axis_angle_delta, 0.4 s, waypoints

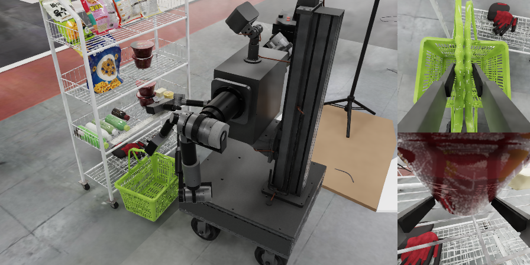R 822 -277 388, 90 -30 -33, -31 -95 0, 82. L 515 123 393, 49 3 -87, 7 -100 1, 22. Base. Camera -426 1233 1505, 42 -71 -56, -86 -51 0

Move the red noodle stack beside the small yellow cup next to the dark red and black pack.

right position: 0.3 0.2 0.0; gripper: 8.2
left gripper: 1.6
